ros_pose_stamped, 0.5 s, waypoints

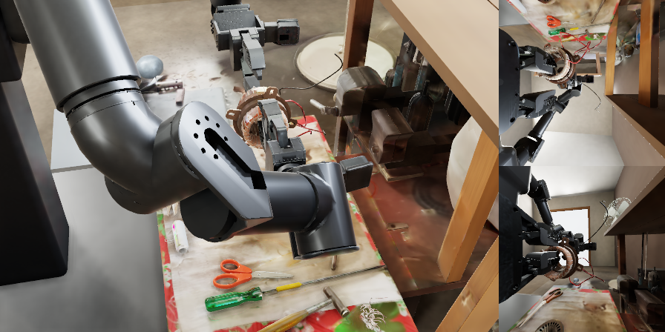R 294 -69 301, 0 100 0, 0 0 -100, 13. L 295 -4 314, 0 -100 2, 0 2 100, 41. Camera 102 -855 923, 15 72 -68, 98 -20 0
right_pose: {position: {x: 0.2939, y: -0.0687, z: 0.3011}, orientation: {x: -0.707, y: 0.001, z: 0.002, w: 0.707}}
right_gripper: {position: 0.0133}
left_pose: {position: {x: 0.2954, y: -0.0037, z: 0.3137}, orientation: {x: 0.701, y: -0.001, z: 0.001, w: 0.713}}
left_gripper: {position: 0.0407}

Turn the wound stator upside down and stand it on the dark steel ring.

right_pose: {position: {x: 0.2947, y: -0.0691, z: 0.3044}, orientation: {x: -0.707, y: -0.001, z: -0.001, w: 0.708}}
right_gripper: {position: 0.0000}
left_pose: {position: {x: 0.2952, y: 0.0021, z: 0.3085}, orientation: {x: 0.709, y: 0.001, z: 0.002, w: 0.705}}
left_gripper: {position: 0.0416}
